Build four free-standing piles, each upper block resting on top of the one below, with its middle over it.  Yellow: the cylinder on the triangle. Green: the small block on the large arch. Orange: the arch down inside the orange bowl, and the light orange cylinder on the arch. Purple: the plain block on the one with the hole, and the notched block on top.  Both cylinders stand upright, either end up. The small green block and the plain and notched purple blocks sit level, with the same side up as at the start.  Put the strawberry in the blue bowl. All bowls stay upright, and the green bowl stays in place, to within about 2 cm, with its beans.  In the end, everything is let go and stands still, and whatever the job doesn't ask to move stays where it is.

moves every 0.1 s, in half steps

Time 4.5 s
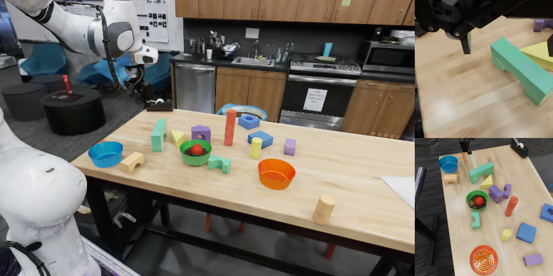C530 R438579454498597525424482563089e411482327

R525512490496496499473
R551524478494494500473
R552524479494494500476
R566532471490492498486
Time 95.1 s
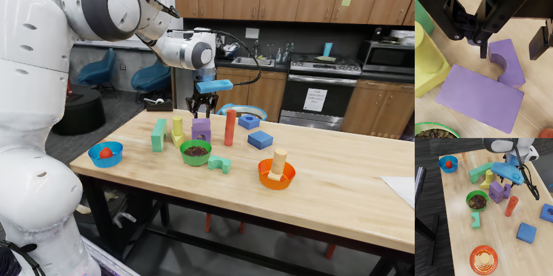C530 R496604471497600498411496454054e443499373

R518526515504492495500
R516522514504494495500
R516520514504494495500
R514520514504494495500
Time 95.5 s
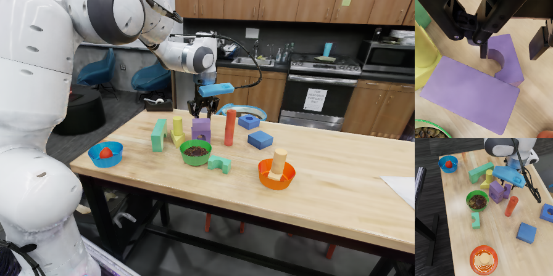C530 R497607471497600498413496451054e444501374

R514520514505494493500
R512516513505496493500
R510510512504498495500
R509506510504498495500
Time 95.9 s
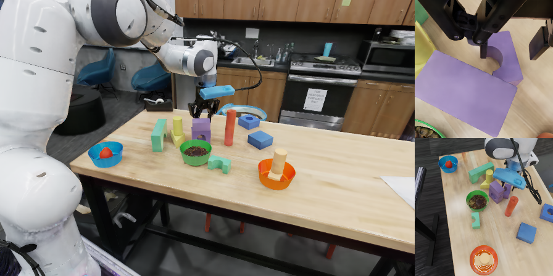C530 R498609472497600498414496450054e445502375

R509502510504498495500
R509502510504498495500
R507502509504500495500
R506502506
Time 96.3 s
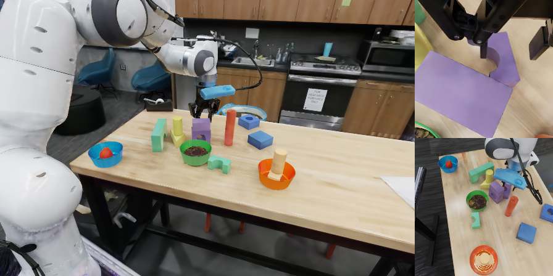C530 R499609473498600500414498449054e445502375

R505502504
hold
hold
hold
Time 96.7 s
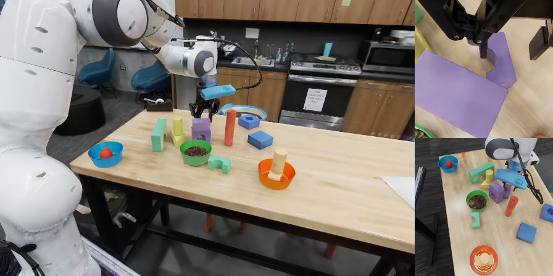C530 R499610473499600500414499449054e445502375

hold
hold
hold
hold
hold
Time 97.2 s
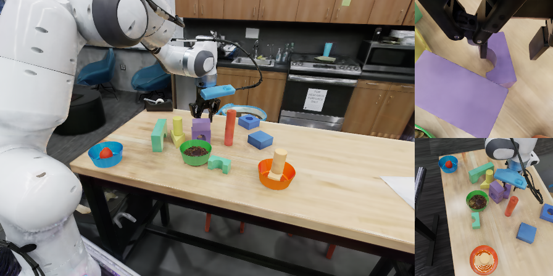C530 R499610473499600500414499449054e445502375

hold
hold
R499516497
R499528497
R499536497
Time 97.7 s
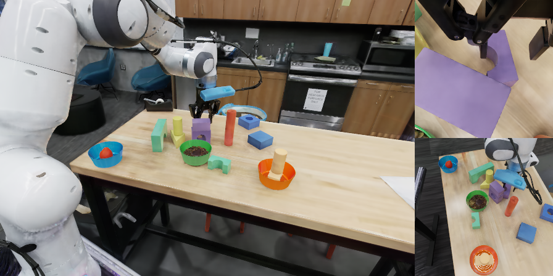C530 R499611473499600500414499450054e445502375

R500528500
R500524500
R502520501
R502518501
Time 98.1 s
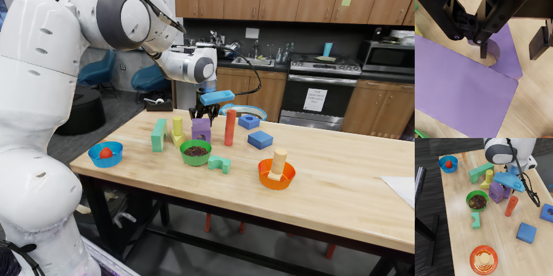C530 R499615473499600500414499450054e446504377

R500520500
R500522500
R500522500
R502516501
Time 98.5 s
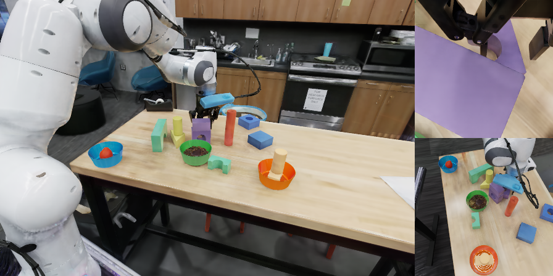C530 R499618473499600500414499450054e446504377

R502508501
hold
hold
hold
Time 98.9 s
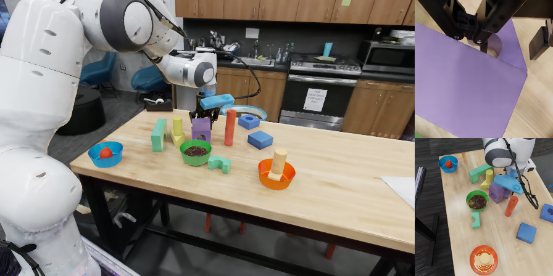C530 R499619473499600500414499450054e446505378

R500500500501498498460
R500500500500498500460
R500500500500500500460
R500500500500500500460
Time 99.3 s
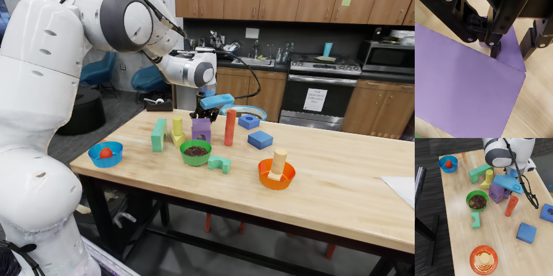C530 R499619473499600500414499449027e446505378

R501500498500500500468
R500500500500500500477
R500500500500500500482
R500500500500500500482
R500500500500500500482
R500500500
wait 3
R500482500
R500462500
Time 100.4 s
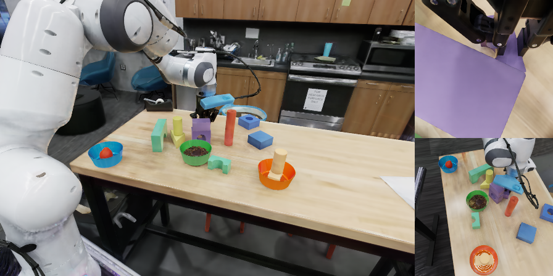C530 R499619473499600500414500449018e446504377

R500436500
R499412497
R496388494
R495372492
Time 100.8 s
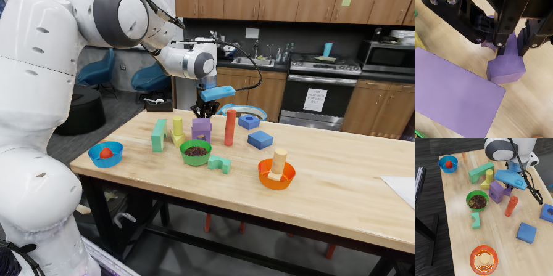C530 R500609474501600501414501449018e445502375

R493374489497488503490
R492382487497476503490
R493402485497462503490
R493418485497452503490
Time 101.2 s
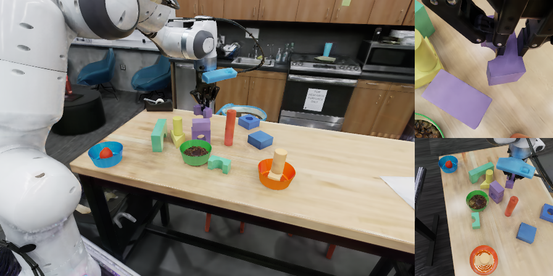C530 R500593474501600502420501441018e442498371

R494428481497446503490
R494432476495442502490
R493436468495440502490
R491440461496440501490
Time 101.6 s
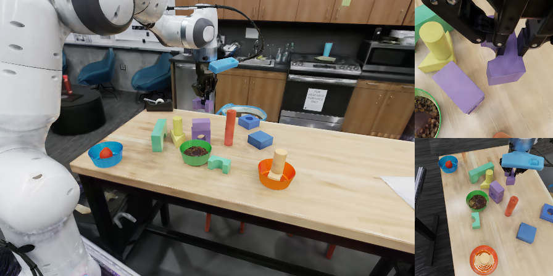C530 R500584471500600501439501421018e441496368

R491454467497456501490
R491470473497474501490
R488484479497486503490
R488492481497490503490
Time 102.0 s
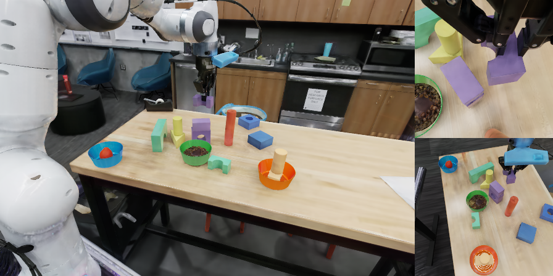C530 R500580470501600501449502414018e441494365

R489494483497492503490
R491492484497494503490
R492490487
R493492491
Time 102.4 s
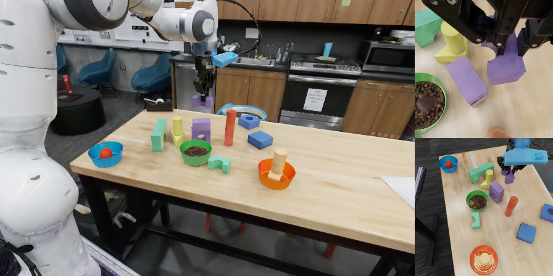C530 R499580468500600500451500413018e440494365

R496494494
R496498499
hold
hold
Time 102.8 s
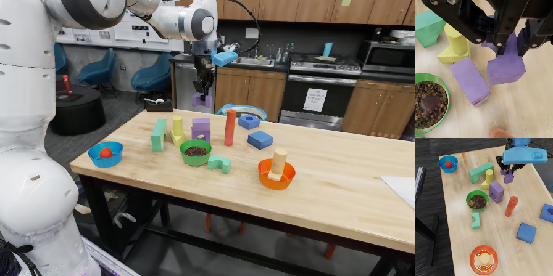C530 R498579467500600499452499412018e440493364

hold
hold
hold
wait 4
R500506487500484500490
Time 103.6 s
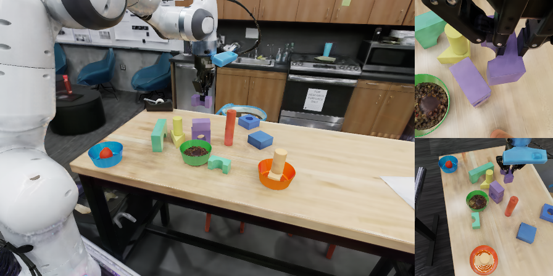C530 R498580467499600500452499412018e440493364

R497512473500470500490
R495518460500458500490
R494520453503452499490
R492524457503452499490
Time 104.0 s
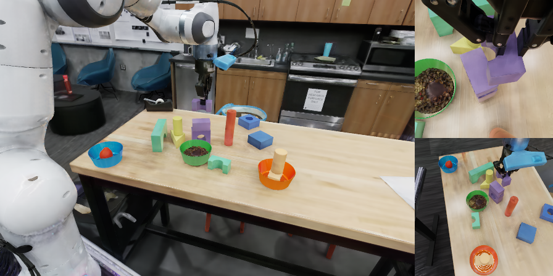C530 R498583463498600498471498404018e439492362

R492526463503456497490
R493524472503464497490
R493522483505476498490
R497520490505486498490
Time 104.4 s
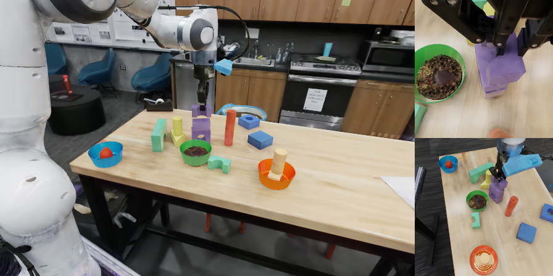C530 R497587459498600498487498401018e438491360

R499518496505494498490
R500518500
R500516500
R499516502
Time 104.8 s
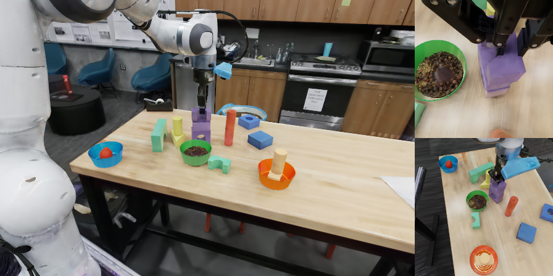C530 R497589458498600498489498401018e438491360

R501512503
R501506504
R502502505
R502500505
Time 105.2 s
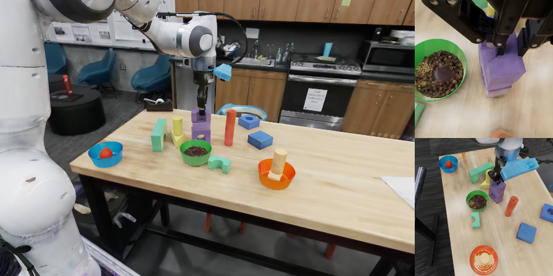C530 R497591458498600498489498401018e438491360

R502500505
R502500505
hold
hold
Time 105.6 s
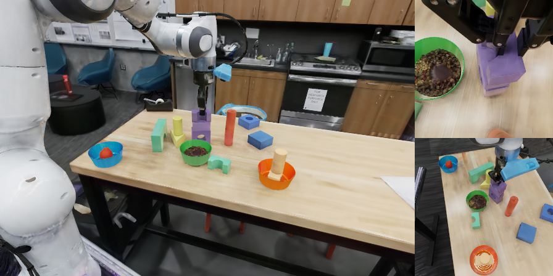C530 R497591458499600499489499401018e438491360

hold
hold
hold
hold
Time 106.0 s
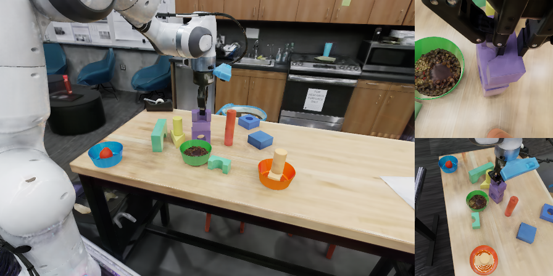C530 R497591458499600500489500401018e438491359

hold
hold
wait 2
R500500500498500499517
R500500500498500499517
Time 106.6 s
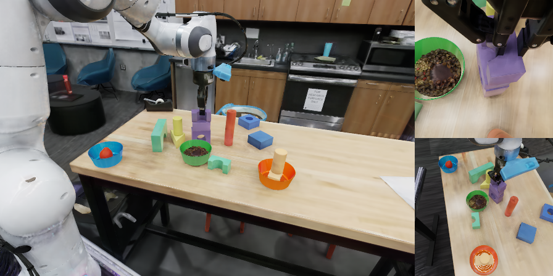C530 R497591458499600500489500401022e438491359

R502500501498500499517
R502500501498500499510
hold
hold
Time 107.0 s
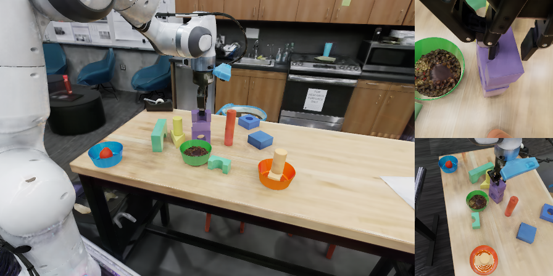C530 R497591458499600500489500401035e438491359

hold
hold
hold
hold
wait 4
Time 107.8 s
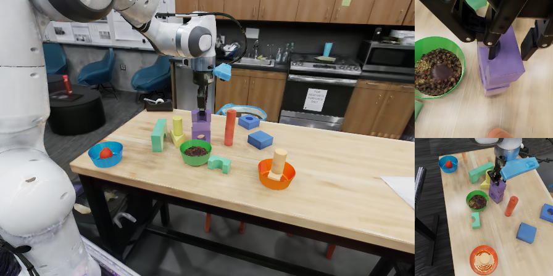C530 R497591458500600499490499401035e438491359

hold
hold
R499482502
R499464502
